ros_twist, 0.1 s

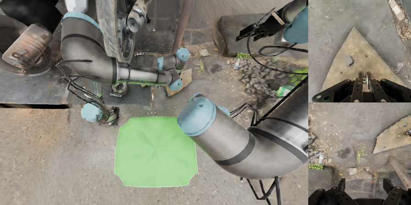R 373 -468 413, 48 0 -88, -3 100 -2, 88. L 327 -148 48, 0 1 -100, 45 90 1, 13. Camera -110 6 744, 32 1 -95, 3 -100 -1

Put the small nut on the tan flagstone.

right_twist: {linear: {x: 0.000, y: 0.000, z: 0.000}, angular: {x: 0.00, y: 0.00, z: 0.00}}
right_gripper: {position: 0.088}
left_twist: {linear: {x: -0.003, y: 0.001, z: -0.003}, angular: {x: 0.00, y: 0.00, z: 0.00}}
left_gripper: {position: 0.000}
